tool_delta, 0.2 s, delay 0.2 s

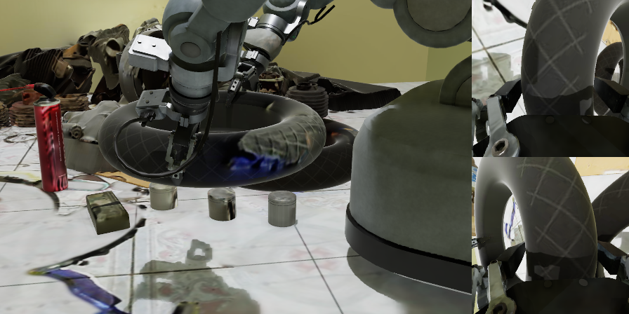R -11 308 1248, -40 75 -53, 19 63 75, 92. L -88 312 936, -14 82 55, 21 -52 83, 94. Camera 475, 0 31 95, 100 0 0

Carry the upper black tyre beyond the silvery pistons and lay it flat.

R487427583502500500478 L520404466499500500476
